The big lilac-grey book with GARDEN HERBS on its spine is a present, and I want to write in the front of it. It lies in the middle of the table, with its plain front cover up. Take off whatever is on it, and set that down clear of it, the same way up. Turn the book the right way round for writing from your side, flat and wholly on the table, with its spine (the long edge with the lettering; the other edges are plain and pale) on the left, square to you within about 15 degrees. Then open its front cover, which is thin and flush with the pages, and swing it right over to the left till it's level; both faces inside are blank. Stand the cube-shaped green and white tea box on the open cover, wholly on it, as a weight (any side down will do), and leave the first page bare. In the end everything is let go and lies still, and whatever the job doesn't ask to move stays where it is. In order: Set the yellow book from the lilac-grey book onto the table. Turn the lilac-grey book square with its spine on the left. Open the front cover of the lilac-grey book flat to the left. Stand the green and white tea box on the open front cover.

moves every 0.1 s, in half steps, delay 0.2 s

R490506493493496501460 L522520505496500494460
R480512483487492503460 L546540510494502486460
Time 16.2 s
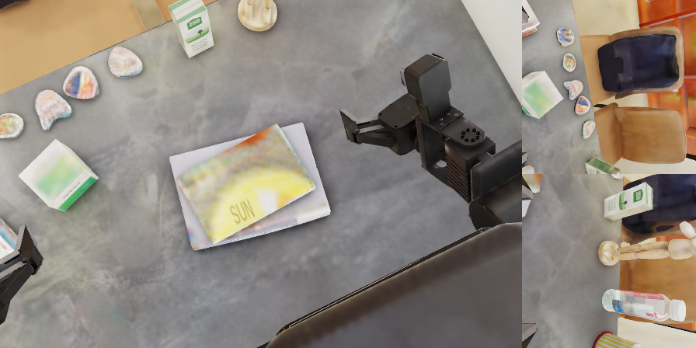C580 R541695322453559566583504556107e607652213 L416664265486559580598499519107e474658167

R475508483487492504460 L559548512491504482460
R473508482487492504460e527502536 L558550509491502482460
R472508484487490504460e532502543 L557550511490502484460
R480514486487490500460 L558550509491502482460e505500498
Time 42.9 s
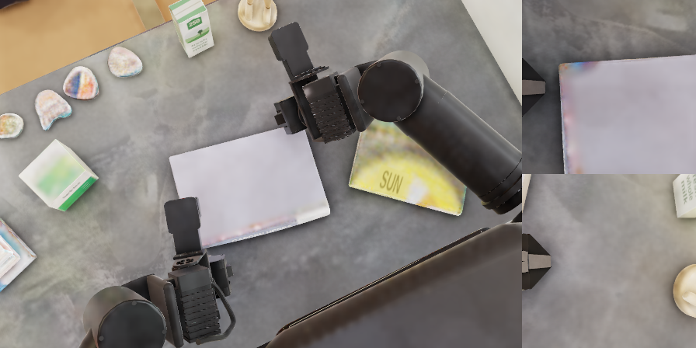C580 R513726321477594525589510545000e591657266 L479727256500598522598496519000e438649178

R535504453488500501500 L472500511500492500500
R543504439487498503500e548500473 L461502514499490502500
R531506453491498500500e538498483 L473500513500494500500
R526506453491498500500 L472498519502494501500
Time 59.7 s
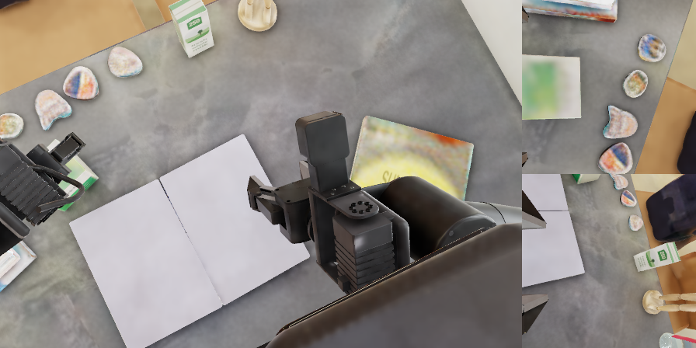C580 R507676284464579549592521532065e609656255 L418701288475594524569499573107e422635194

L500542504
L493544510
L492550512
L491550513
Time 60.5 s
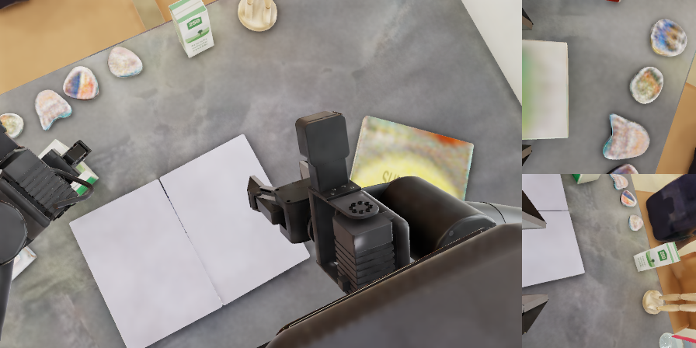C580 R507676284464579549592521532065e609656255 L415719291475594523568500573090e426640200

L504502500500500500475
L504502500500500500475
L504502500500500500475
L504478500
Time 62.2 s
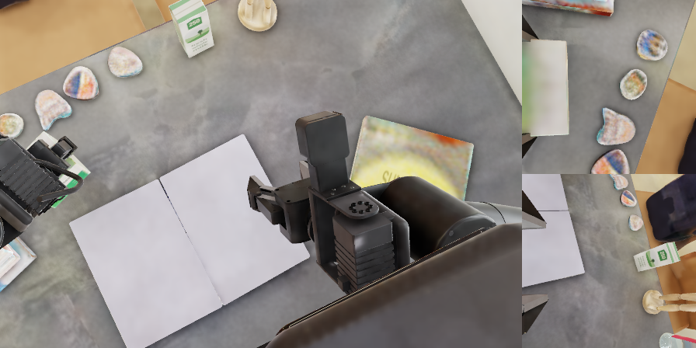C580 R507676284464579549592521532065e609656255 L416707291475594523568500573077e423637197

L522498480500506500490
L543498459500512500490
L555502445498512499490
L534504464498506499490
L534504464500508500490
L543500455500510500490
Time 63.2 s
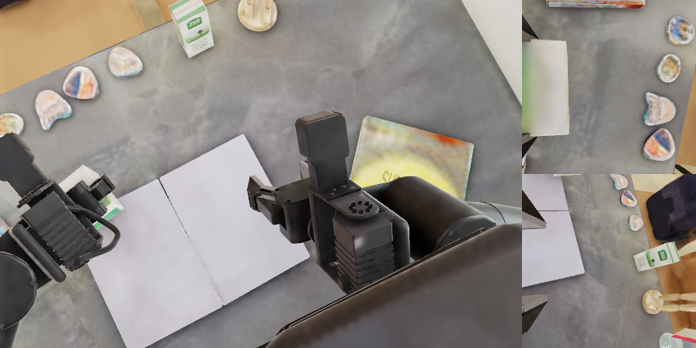C580 R507676284464579549592521532065e609656255 L432706276479594526578500563077e421634183

L558502444498514499490
L535504462498508499490
L534504464498508499490
L545500456500510500490
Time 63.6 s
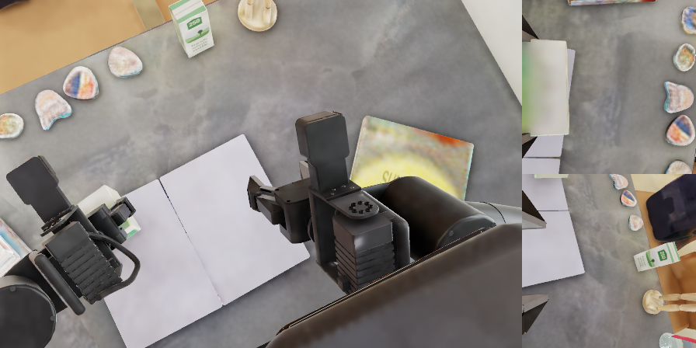C580 R507676284464579549592521532065e609656255 L440705269480594528582500558077e421632178

L558502444498514499490
L537504463498508499490
L533518465498508499490
L541530460500510500490
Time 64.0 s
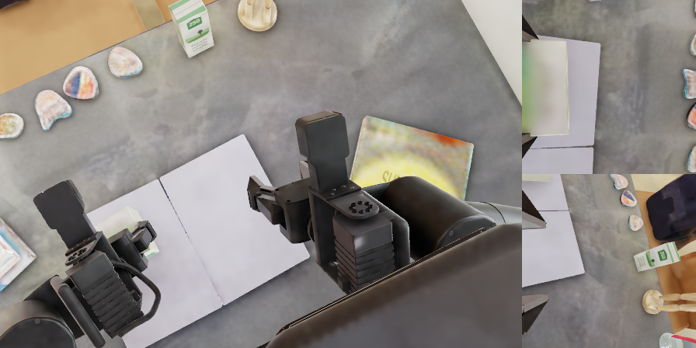C580 R507676284464579549592521532065e609656255 L448704261482594529586500552077e421631173

L535540466499506497490
L515542483
L503532495
L505522496
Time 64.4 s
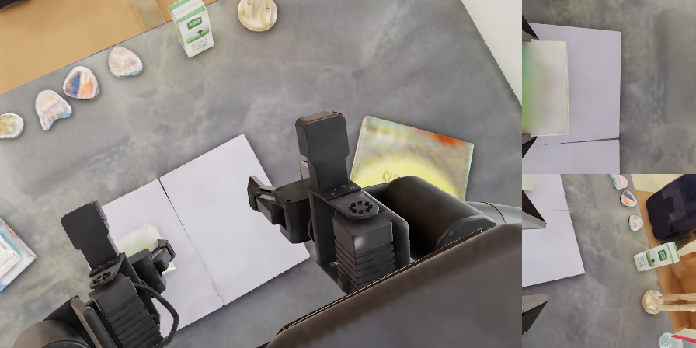C580 R507676284464579549592521532065e609656255 L453710256484594531588500547077e422631170

L504512500498500499524
L504506500498500499524
L504504497500500500520
L504504497500500500506
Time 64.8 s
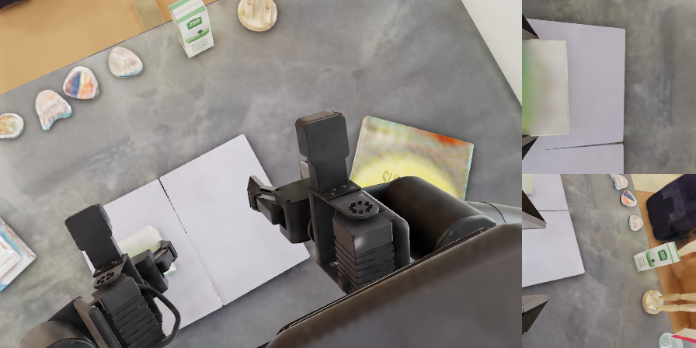C580 R507676284464579549592521532065e609656255 L453713256484594530588500548087e423632170

L504504497
L504504497
L503502499
L506468492
L507434486
L498416481e478456477
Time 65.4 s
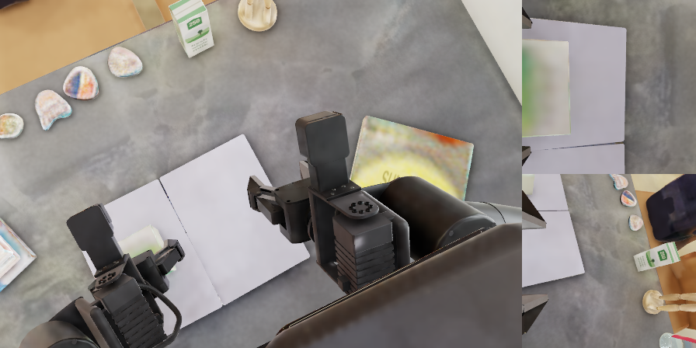C580 R507676284464579549592521532065e609656255 L454712255484594530588500548101e423631169

L492416476504500502500e475444474
L480424456507500504507
L464432439508502506507
L456442424507502508505
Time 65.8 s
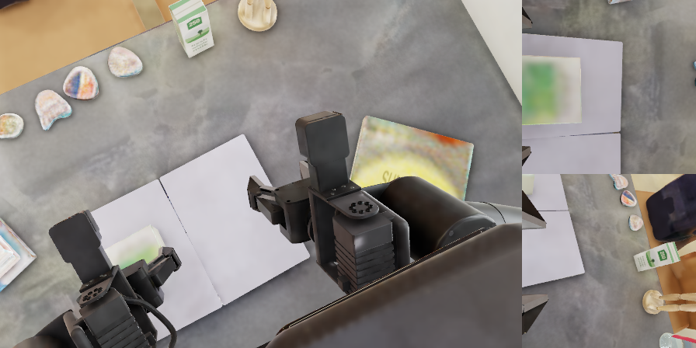C580 R507676284464579549592521532065e609656255 L454696251484593532588498548101e418620167

L454446418506502510500
L459450409502506510500
L458452407500506509500
L470470440499502506500
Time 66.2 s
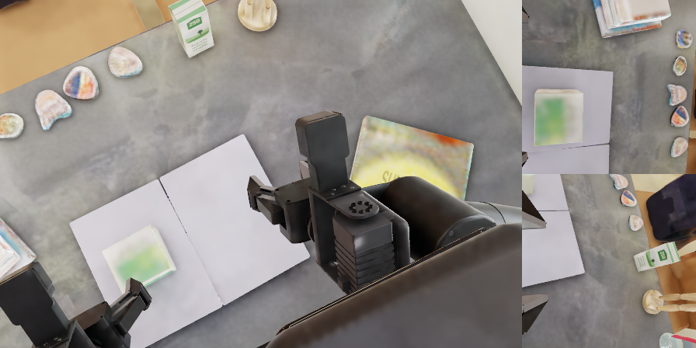C580 R507676284464579549592521532065e609656255 L445683240480589541587497549106e407584170

L484490474
hold
hold
hold
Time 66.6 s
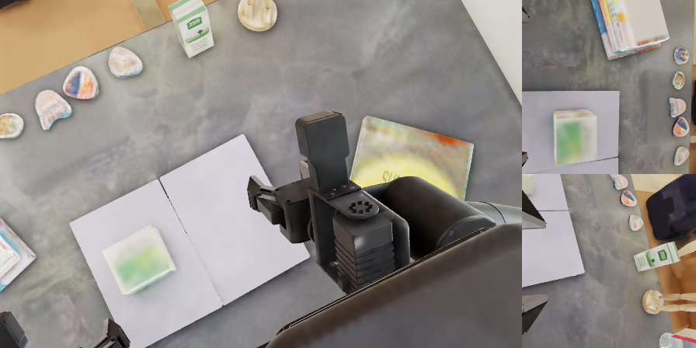C580 R507676284464579549592521532065e609656255 L441678230478589541588500548106e408565179

hold
hold
hold
hold
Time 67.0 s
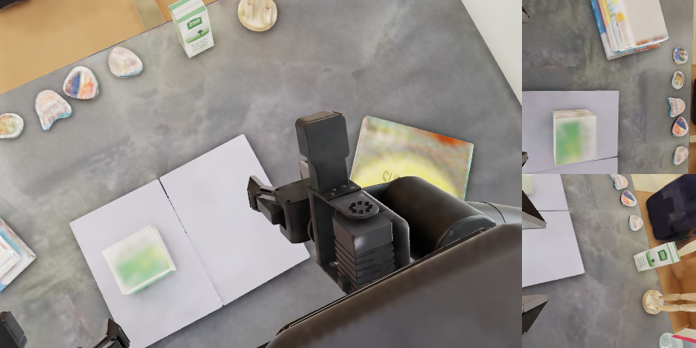C580 R507676284464579549592521532065e609656255 L441678230478588541588500547106e408565179

hold
hold
hold
hold
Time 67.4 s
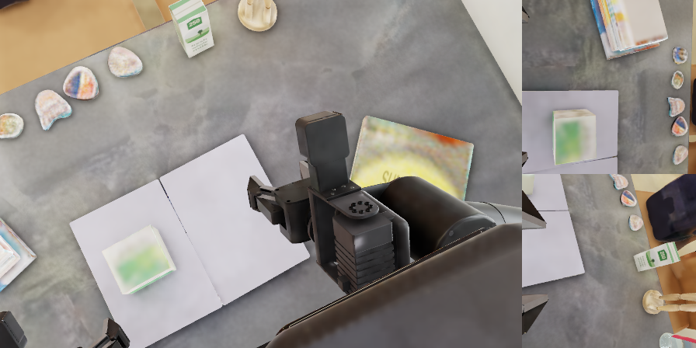C580 R507676284464579549592521532065e609656255 L441678230478588541588500547106e408565179

hold
hold
hold
hold
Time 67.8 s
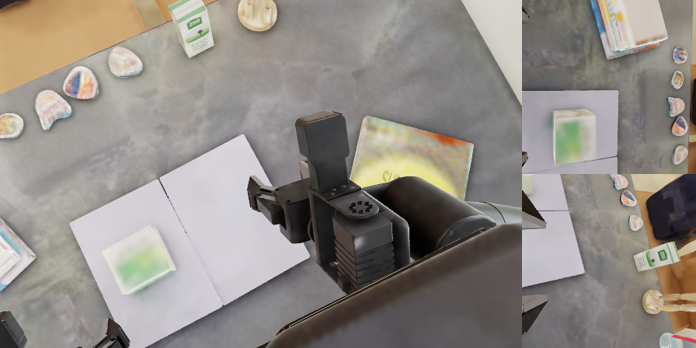C580 R507676284464579549592521532065e609656255 L441678230478588541588500547106e408565179

done
